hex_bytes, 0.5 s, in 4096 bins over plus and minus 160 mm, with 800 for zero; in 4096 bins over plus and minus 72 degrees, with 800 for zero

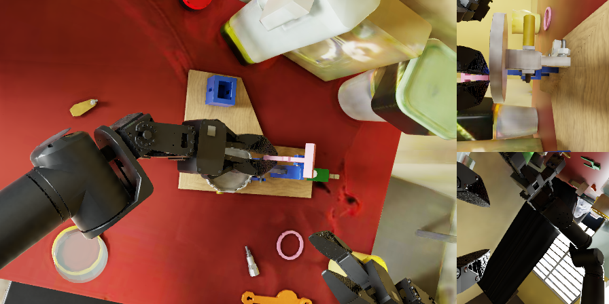R 376 607 -136, -83 -21 51, -16 -79 -59, 63. L 366 738 0, 96 26 -11, 11 2 99, 7. Camera 868, 37 93 1, 93 -37 0

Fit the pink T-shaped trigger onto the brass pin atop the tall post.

8008008008008008004F47F27FB836800800800FFF
